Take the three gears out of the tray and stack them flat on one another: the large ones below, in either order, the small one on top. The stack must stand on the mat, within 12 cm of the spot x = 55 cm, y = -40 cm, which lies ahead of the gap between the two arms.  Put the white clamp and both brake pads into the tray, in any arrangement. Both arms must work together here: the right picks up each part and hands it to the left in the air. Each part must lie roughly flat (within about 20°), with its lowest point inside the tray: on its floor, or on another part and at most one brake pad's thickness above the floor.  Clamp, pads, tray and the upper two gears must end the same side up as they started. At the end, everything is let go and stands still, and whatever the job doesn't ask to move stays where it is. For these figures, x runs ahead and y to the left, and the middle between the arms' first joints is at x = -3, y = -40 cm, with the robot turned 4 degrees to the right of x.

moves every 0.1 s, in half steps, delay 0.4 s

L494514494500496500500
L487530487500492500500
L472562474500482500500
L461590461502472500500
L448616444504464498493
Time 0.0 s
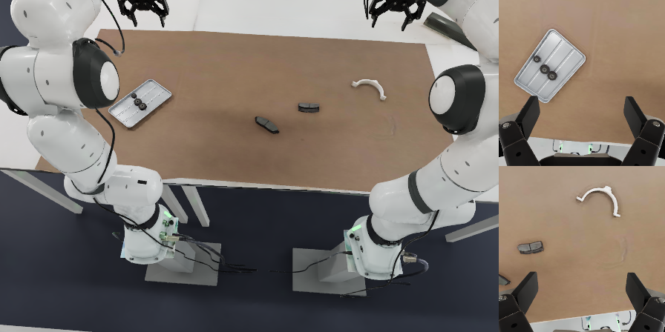C563 R614658455501600494597497477088e613601339 L419666469497600498600503502088e412601350

L441632428504458498493
L436638416506456498486
L438640410506454498492
L439638410506454498487
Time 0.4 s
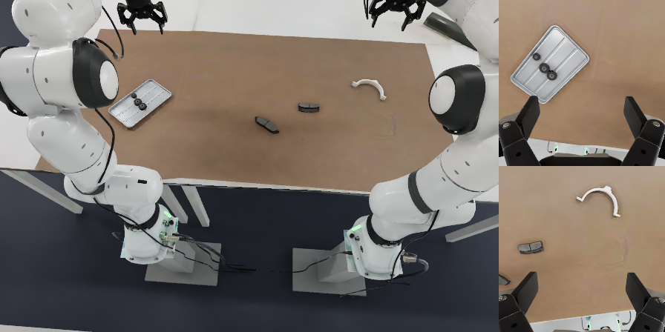C563 R614658455501600494597497477088e613601339 L416673468497600497600503508088e412601350

L441638410506452498493
L444632416506454498487
L446626422506456498492
L459610437506466498487
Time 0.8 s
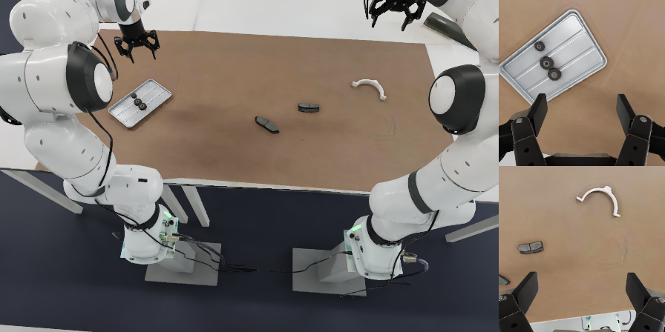C563 R614658455501600494597497477088e613601339 L405697459498600497595503531075e410600346

L473596454506472500494
L488572473504482500492
L499558488502488500500
L502536498502494498500
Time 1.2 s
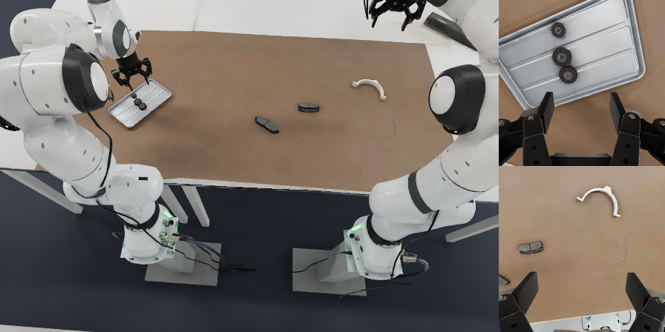C563 R614658455501600494597497477088e613601339 L395719449499600498586502551062e408600344

L502520504
L502510504
L502504504
L502502504
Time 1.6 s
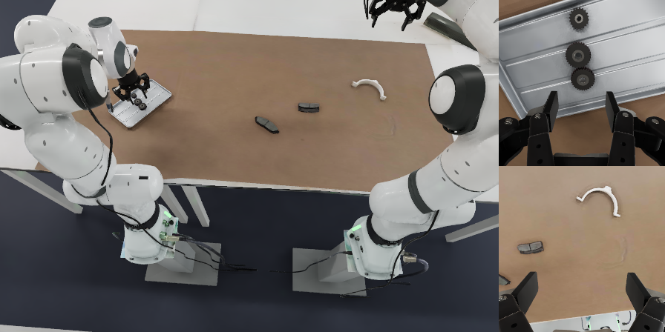C563 R614658455501600494597497477088e613601339 L393730443499600499582501557054e408600345

hold
hold
hold
hold
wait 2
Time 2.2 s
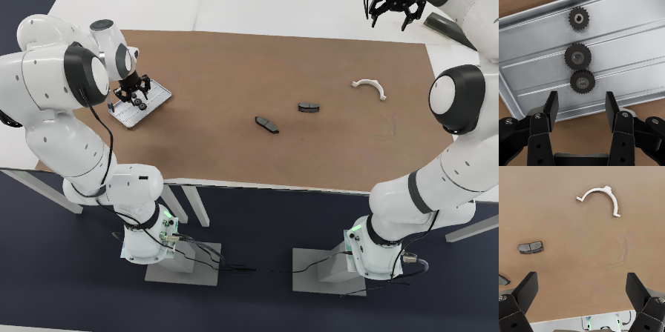C563 R614658455501600494597497477088e613601339 L393731444499600499582501558053e408600347

hold
hold
hold
hold
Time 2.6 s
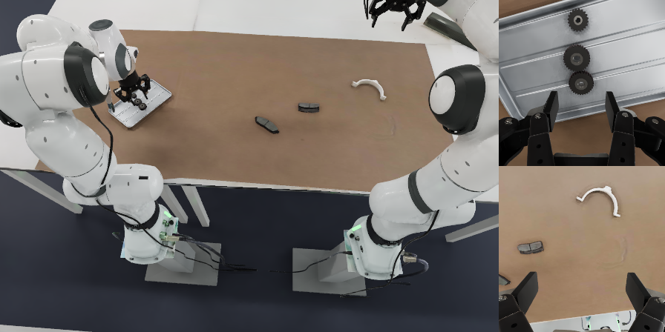C563 R614658455501600494597497477088e613601339 L393731444500600500581500559053e408600347

L502504500
L504510502
L504510502
L504514502
L504516502
L504518502
L504520502
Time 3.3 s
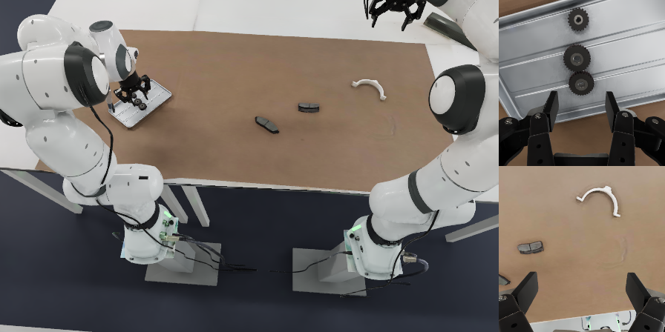C563 R614658455501600494597497477088e613601339 L393732444500600500581500559053e408600347

L504520502
L504520502
L504520502
L504520502
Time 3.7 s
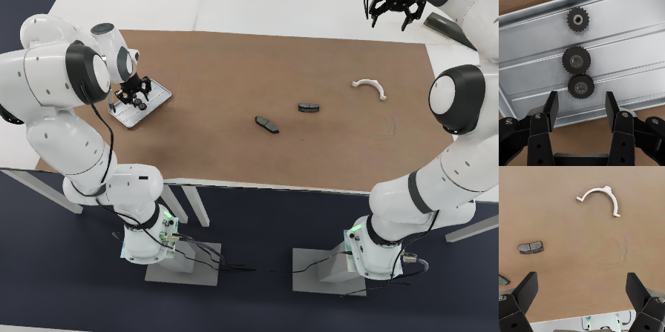C563 R614658455501600494597497477088e613601339 L393734444500600500581500559053e408601349

L504520500
L504520500
L504520500
L504520502
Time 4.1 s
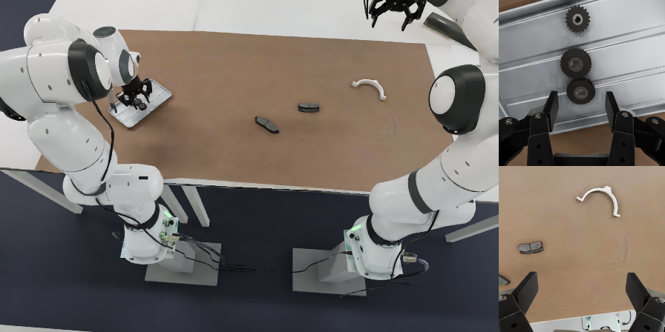C563 R614658455501600494597497477088e613601339 L393737444500600500580500559053e408601351

L504520502
L504520502
L504514502
L500500500500500500500
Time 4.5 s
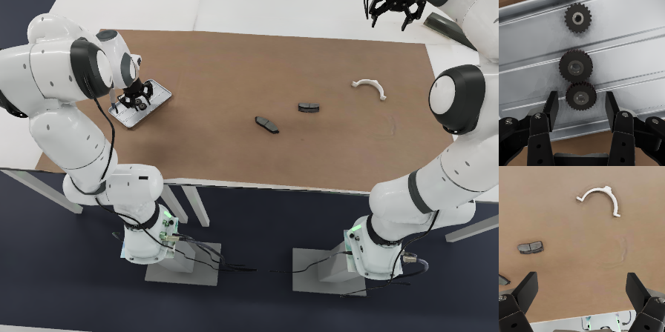C563 R614658455501600494597497477088e613601339 L393740444500600500580500560053e408602353

hold
L500498500
L500496498
L500494498
L502494496
L502492496
L502490494
L502490494
L502480496
L500472498500502500500
L500472498
L500472498
L500476496
L500480494
L500486494
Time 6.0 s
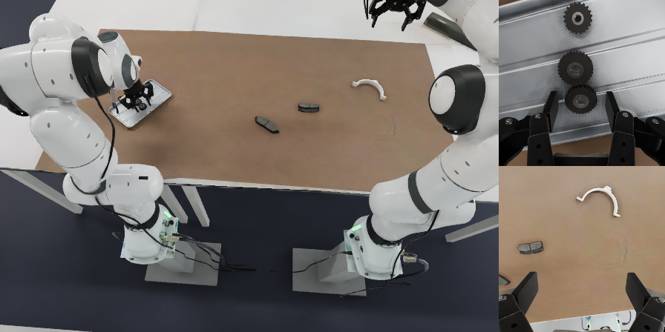C563 R614658455501600494597497477088e613601339 L393741444500600500580500560054e407602354

L502492494
L502494494498504500460
L502494494498504500460
L502494494498504500460
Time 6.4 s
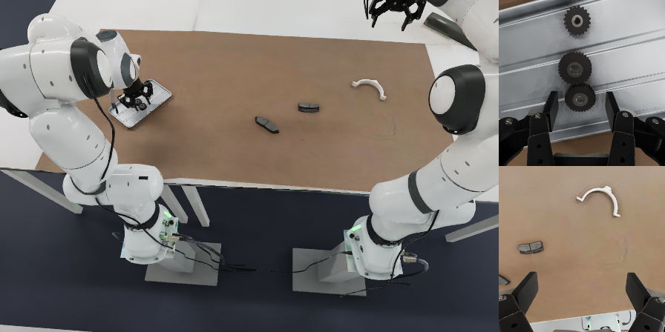C563 R614658455501600494597497477088e613601339 L393740444500600501580500560054e407602353

L502494494498504500463
L502494494498504500468
L502494494498502500468
L502494494498502500468
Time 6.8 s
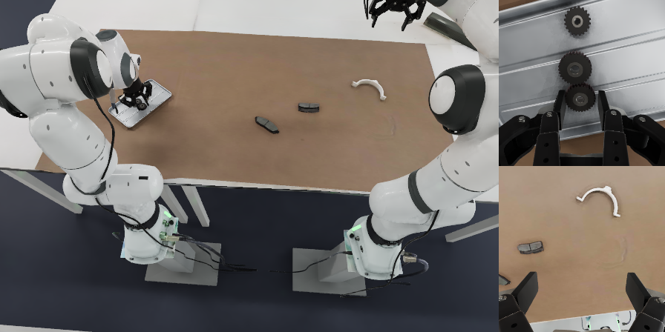C563 R614658455501600494597497477088e613601339 L393740444500600501580500560035e407602353

L500494496
L500494498
L500494498
L500494498
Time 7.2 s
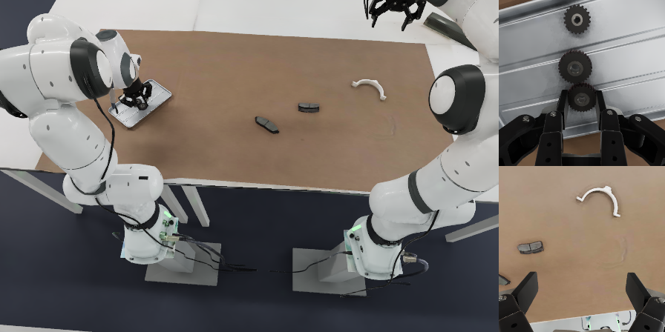C563 R614658455501600494597497477088e613601339 L393740444500600500580500559032e408602353

L500476498
L498460500
L525440506
L549426513
L596442523
L634464531
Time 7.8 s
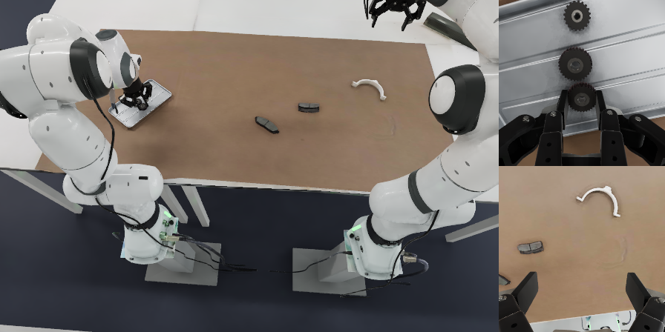C563 R614658455501600494597497477088e613601339 L393739443500600499581500559032e408601352

L659486537
L669500540
L668506544498496504490
L664512549496494504490
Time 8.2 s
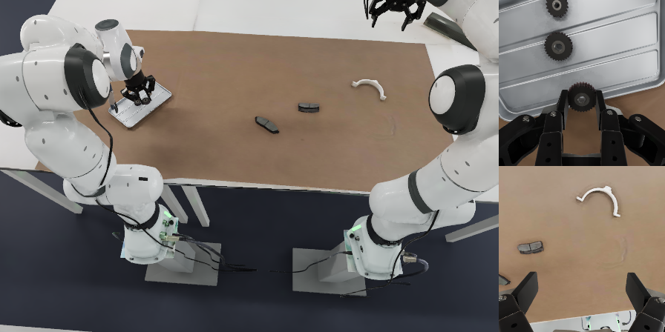C563 R614658455501600494597497477088e613601339 L401730445502600500582499558032e409600346

L662516553496494504490
L662520557496494504490
L665522559498494502490
L667522560498496502490
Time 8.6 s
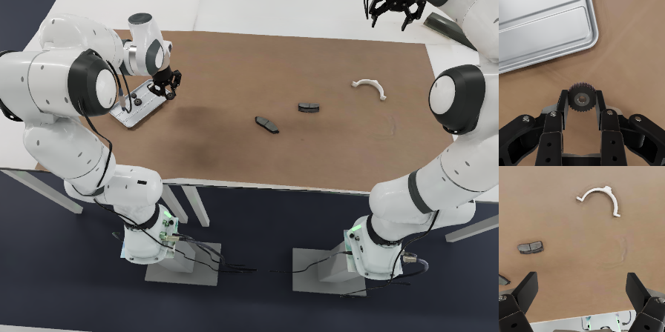C563 R614658455501600494597497477088e613601339 L427727447501600501582498557032e413600346

L669522560498496502490
L671522560496494504490
L669524558496494504490
L665526559498494502490
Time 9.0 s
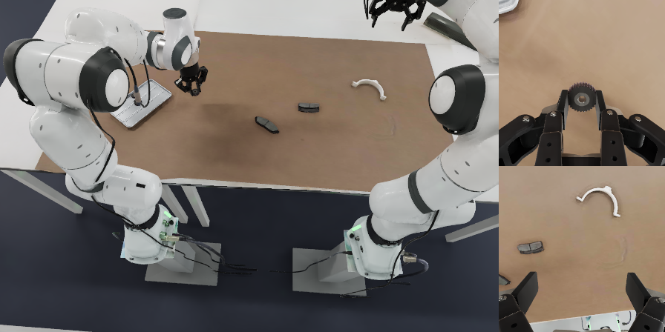C563 R614658455501600494597497477088e613601339 L449726451501600501582499557032e417602352

L632550553498494502490
L599572545498494502490
L557580536498494502490
L530578530498494502490
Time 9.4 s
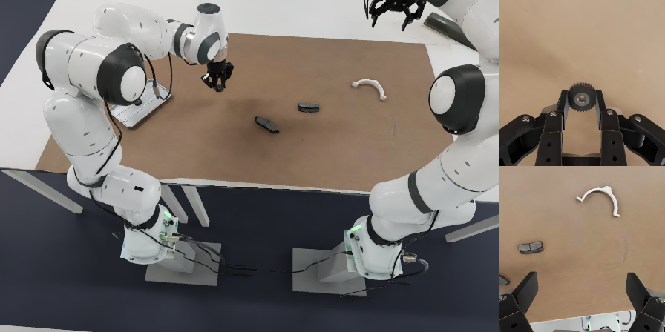C563 R614658455501600494597497477088e613601339 L477726457501600500582499557032e424607363

L518556529500494500490
L514536527502494500490
L512522525504494500490
L510516523504494500490
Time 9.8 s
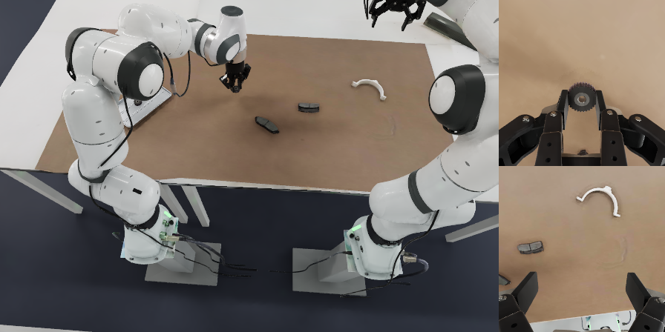C563 R614658455501600494597497477088e613601339 L490733459500600499582501557032e431612371

L510518521504494500490
L507518520504494500490
L507518520504494500490
L507518520504494500490
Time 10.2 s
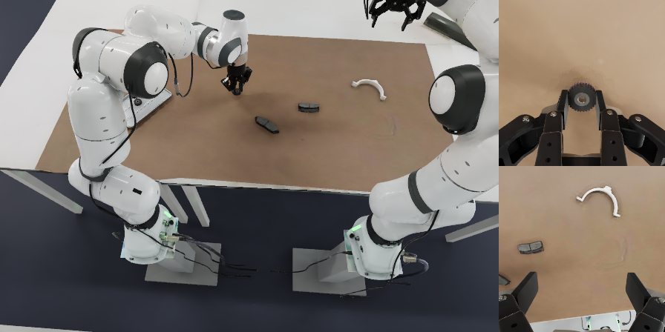C563 R614658455501600494597497477088e613601339 L491736460500600498582501557032e432615374

L507518520504494500490
L507518520504494500490
L507518518
L507518514
L507512510
L504506506
hold
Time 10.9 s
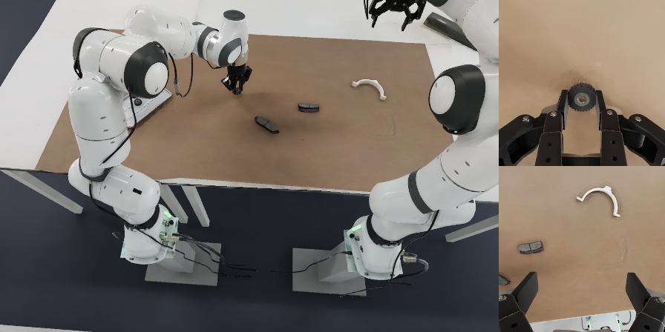C563 R614658455501600494597497477088e613601339 L491736461500600499582501558032e432615375

L502496500
L502494500
L500496498
L500496498
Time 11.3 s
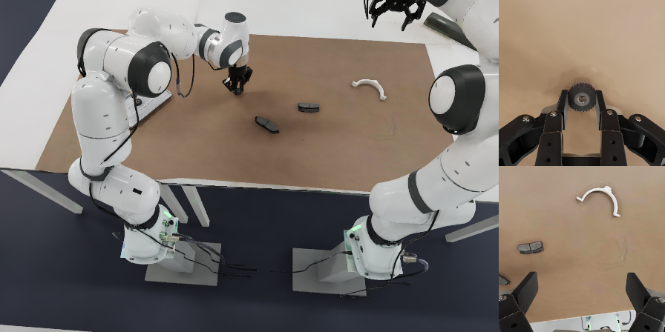C563 R614658455501600494597497477088e613601339 L492739463500600500581500559032e433616376

L498498496
L498498496
L498498496
L498498496
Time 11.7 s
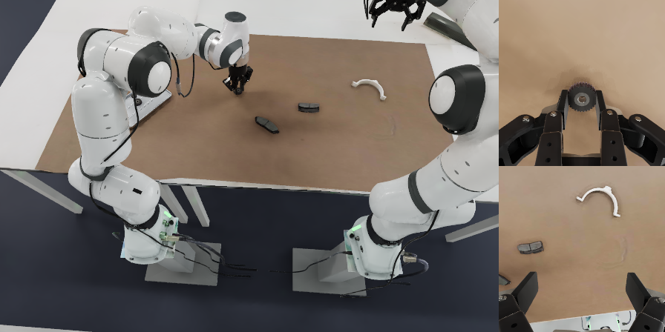C563 R614658455501600494597497477088e613601339 L492739463500600500581500559032e433617377

L498498496
L498498496
L498498496
L498498496
L498498496
L498498496
L500504498
L500508498
L500512500
L500516500
L502516500
L502514500
L502510502
L502508502
L502508502
L502508502
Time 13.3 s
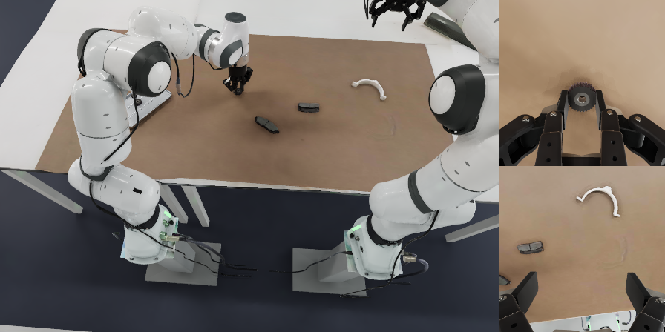C563 R614658455501600494597497477088e613601339 L492739463500600499581500559032e433617377

L502508502500500500519
L502508502500500500519
L502506502500500500519
L502506504500500500514
L502506504
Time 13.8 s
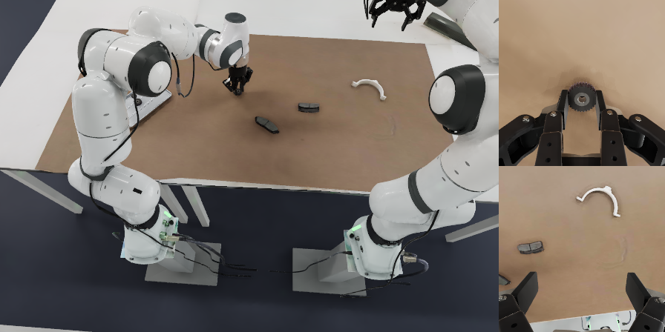C563 R614658455501600494597497477088e613601339 L492740463500600499581501559032e433617377

L502506504
L502506504
L502506504
L502504504
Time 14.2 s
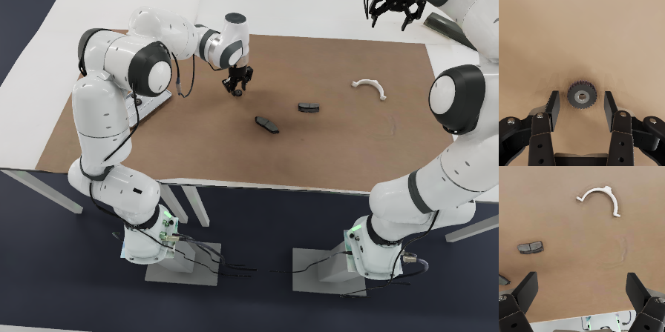C563 R614658455501600494597497477088e613601339 L492740463500600499581501559051e433617377

L504504504
L504502504
L504500504
L504484506
L504468506
L490440503
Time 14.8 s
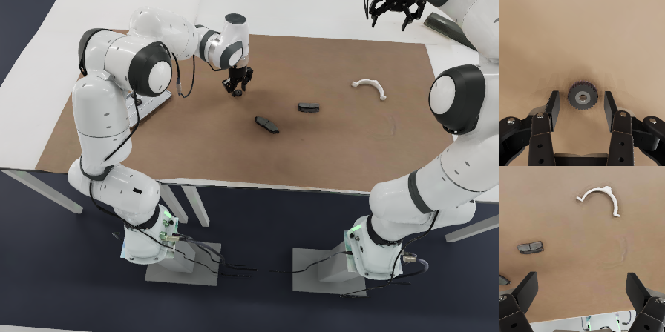C563 R614658455501600494597497477088e613601339 L492740463500600499581501559051e433617377

L472416496
L421422484
L376438473
L341462461
L322482448
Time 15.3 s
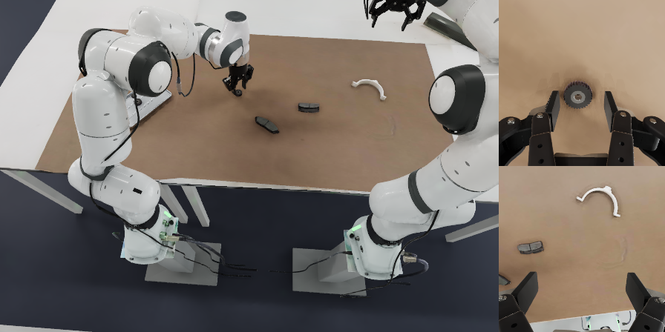C563 R614658455501600494597497477088e613601339 L493738464500600500581500559051e432617377

L324488444
L330488444500502494500
L336488443500502494500
L340486445502502494500
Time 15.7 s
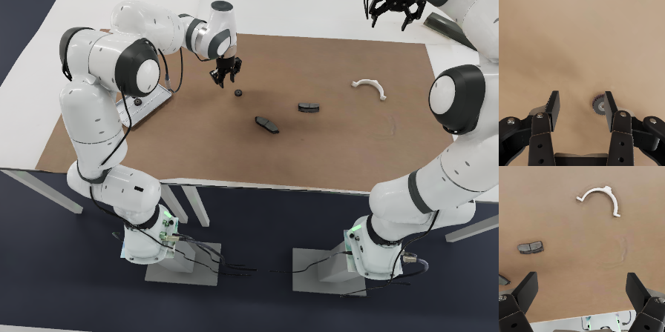C563 R614658455501600494597497477088e613601339 L477730465498600500580502560051e427611371

L342486447502502494500
L344486449501502492500
L344486449501504492500
L344488451501504492500
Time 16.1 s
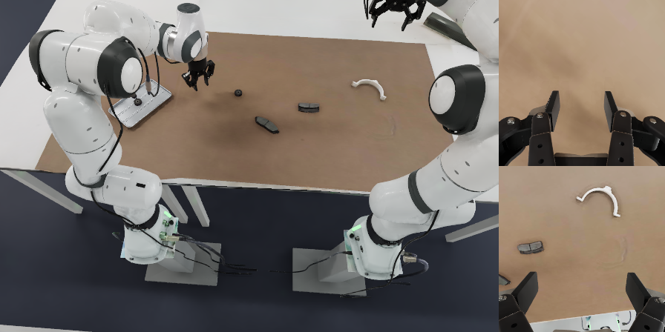C563 R614658455501600494597497477088e613601339 L450731461497600499580503560051e419606364

L346488453503502492500
L350488454503502492500
L361488456503502492500
L371490459503502492500
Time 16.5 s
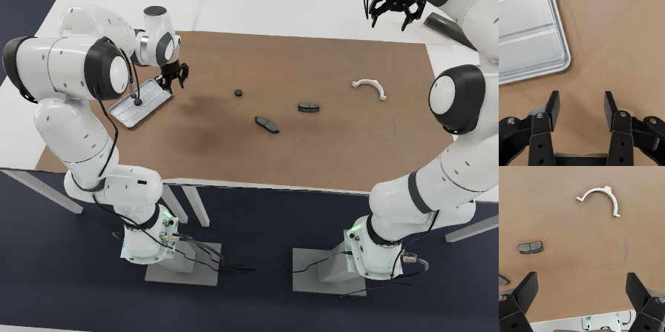C563 R614658455501600494597497477088e613601339 L425730457496600498580504560051e414603358

L399504465503504492500
L424518469503504492500
L462528477503504492500
L489536483504502494500
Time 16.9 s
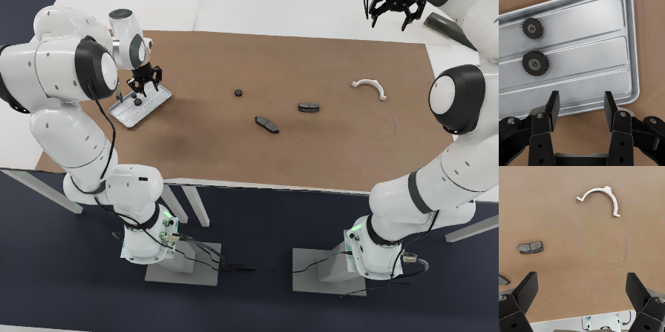C563 R614658455501600494597497477088e613601339 L400730453496600498580504560051e409602354

L503530490504502494500
L510520493504502494500
L510510495504502494500
L510504495504502494500
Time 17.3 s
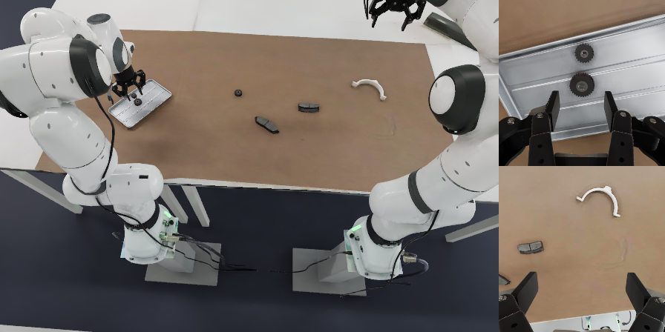C563 R614658455501600494597497477088e613601339 L386732450497600498580504560051e407602354

L510502495504502494500
L510502493502502494500
L510502493502502494500
L508502493502502494500
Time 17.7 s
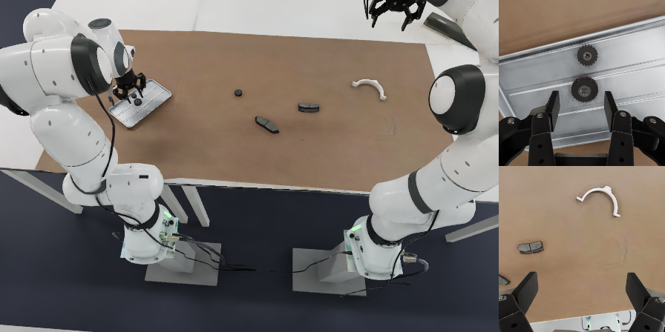C563 R614658455501600494597497477088e613601339 L386735450497600498580504560051e407602355

L508502495502502494500
L506502496502502496500
L506502494
L506500494
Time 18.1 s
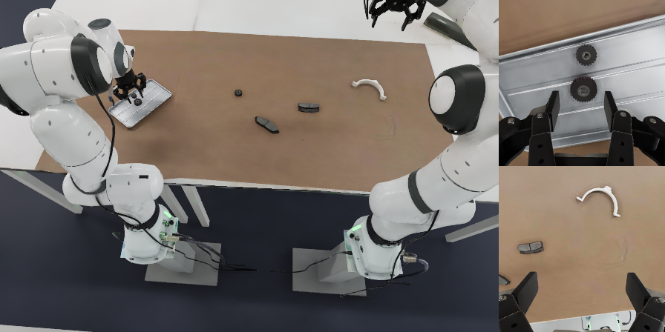C563 R614658455501600494597497477088e613601339 L386735450497600499580503560051e407602355

L506500494
L506500496
L506500496
L506500496
L506500496
L506500496
L506500496
L504500496
L502498496
L502498496
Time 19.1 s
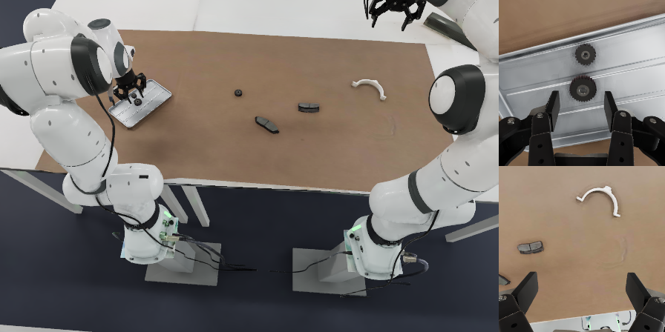C563 R614658455501600494597497477088e613601339 L387735450498600499580502560051e407602355

L502496498
L502496498
L502494498
L500494498
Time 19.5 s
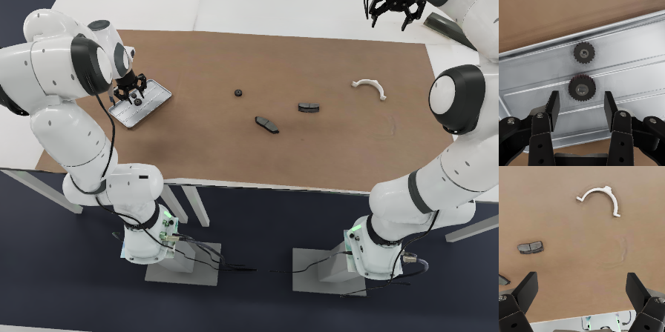C563 R614658455501600494597497477088e613601339 L387736449499600499581501559051e407602355

L500494498
L500494498
L502494498
L500506500
L500516502
L500522502
L498526504
L498524506
L498520506
L498514506
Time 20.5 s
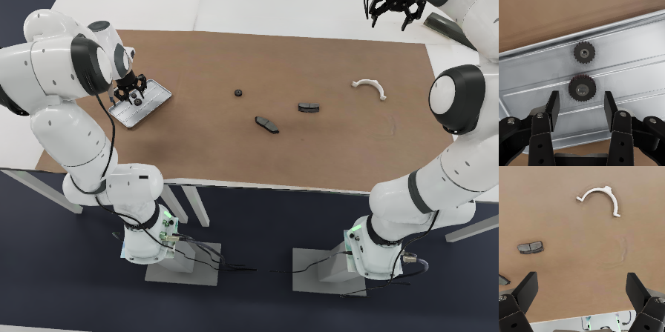C563 R614658455501600494597497477088e613601339 L387736449499600500581501559051e407603355

L498510506
L499510508
L499508508
L499508508
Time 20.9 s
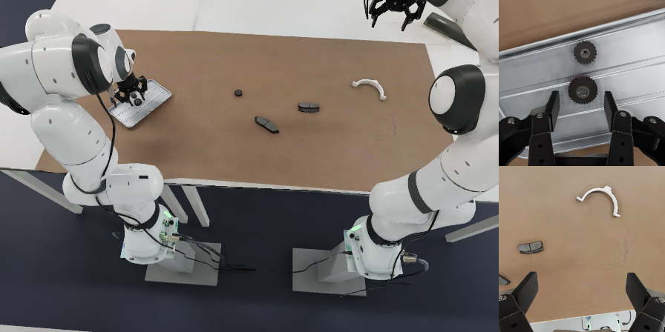C563 R614658455501600494597497477088e613601339 L387738449500600500581500559051e407603356

L499508508
L499508508
L499508508
L499508508500500500460
L499508508500500500460
L498504506500500500460
L498502506500500500465
L498500506498500500469
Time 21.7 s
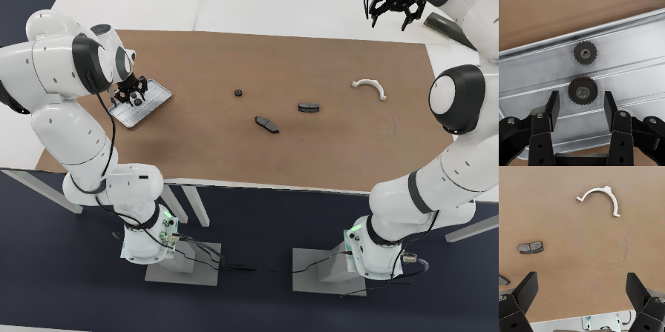C563 R614658455501600494597497477088e613601339 L387739449500600500581501559051e407603356

L498500506498500500469
L498500506498500500469
L498500506
L498500506
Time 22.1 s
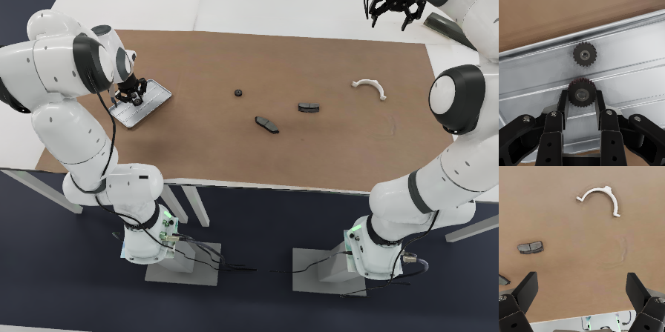C563 R614658455501600494597497477088e613601339 L387739449500600500581500559031e407603357

L498500506
L498500504
L498484502
L500466500
L528444502
L556428502
L608436502
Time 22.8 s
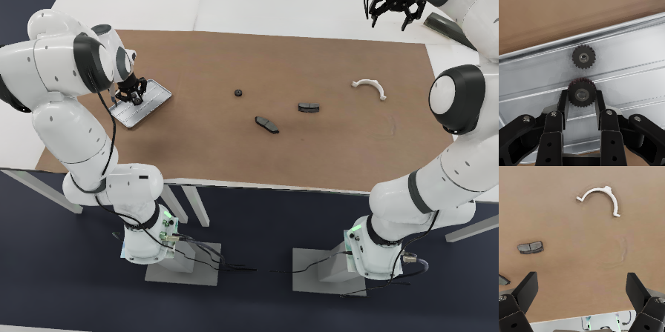C563 R614658455501600494597497477088e613601339 L387739450499600500581501559031e407603358

L648450502
L671466502
L677478502
L671484502
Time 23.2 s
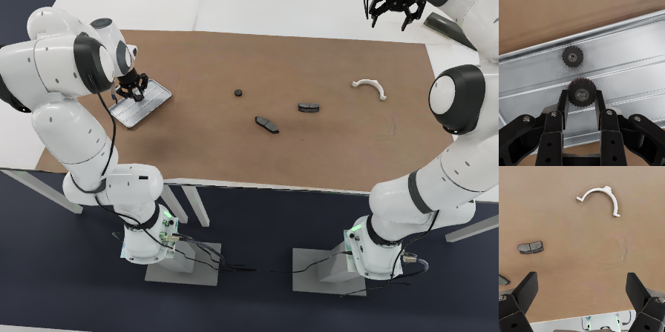C563 R614658455501600494597497477088e613601339 L391735452500600499582501558031e407603357

L665486506
L659490511
L660494517500496504490
L660498521500496504490
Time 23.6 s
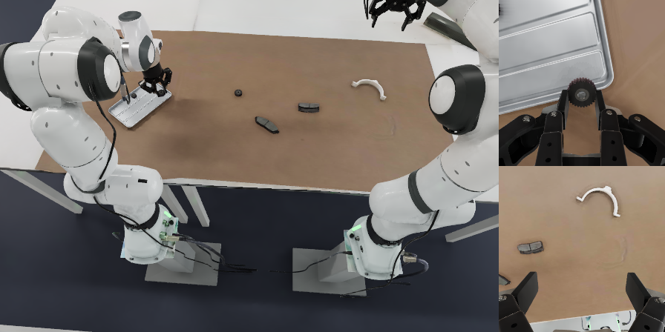C563 R614658455501600494597497477088e613601339 L417731455501600499582499557031e412602355

L660500523498496506490
L660500525498496506490
L658500529499496508490
L654498529500496506490
